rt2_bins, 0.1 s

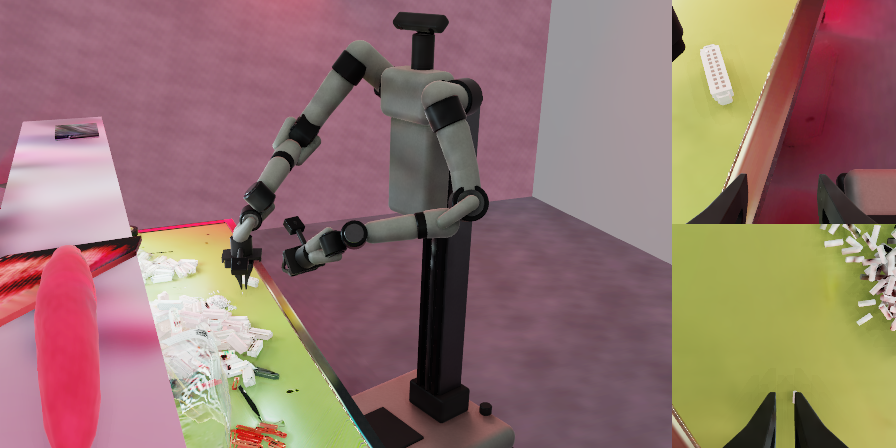R 536 -112 33, 0 1 -100, 84 -54 -1, 8. L 433 -43 83, -1 -82 -57, -100 1 0, 32. Base. Camera 1344 1406 825, -55 -76 -34, -81 59 0

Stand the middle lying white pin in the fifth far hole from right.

0 128 128 125 128 128 128 233 128 128 128 128 128 128 162 128 128 128
